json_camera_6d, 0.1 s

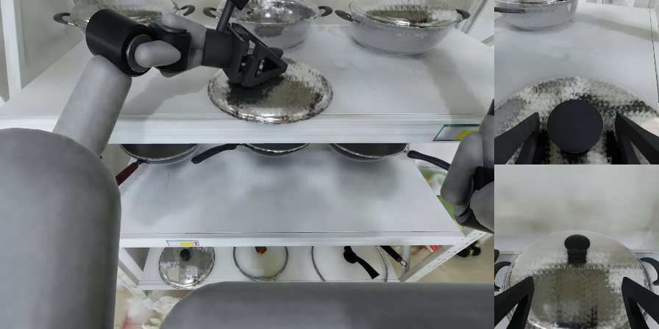R 385 -365 463, 0 -58 81, 100 1 0, 75. L 47 -193 448, 90 -4 44, 35 68 -65, 66. Base. Camera 244, 0 -70 -72
{"right": {"position": [0.385, -0.365, 0.463], "rotation": [0.006, -0.815, -0.580, 1.000, 0.006, 0.001], "gripper": 0.075}, "left": {"position": [0.047, -0.193, 0.448], "rotation": [0.276, -0.734, -0.620, 0.346, 0.678, -0.649], "gripper": 0.066}, "base": [0.000, 0.000, 0.000]}

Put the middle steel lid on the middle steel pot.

{"right": {"position": [0.385, -0.365, 0.463], "rotation": [0.005, -0.815, -0.579, 1.000, 0.005, 0.002], "gripper": 0.077}, "left": {"position": [0.047, -0.193, 0.448], "rotation": [0.276, -0.734, -0.620, 0.345, 0.678, -0.649], "gripper": 0.026}, "base": [0.000, 0.000, 0.000]}
